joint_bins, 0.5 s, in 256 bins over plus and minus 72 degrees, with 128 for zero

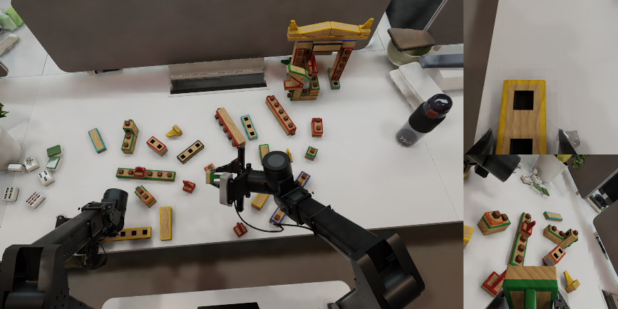R joints 27 97 54 24 -44 -54, 352 11 175, 29 93 -24, 78 -8 63, 31. L joints -4 99 46 -40 -50 -95, 252 418 21, -2 76 -65, 100 2 -1, 43. Camera 39 -28 903, 46 -1 -89, -7 -100 -2

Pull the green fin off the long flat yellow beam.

123 113 119 107 142 113 57 129 116 135 110 131 132 130
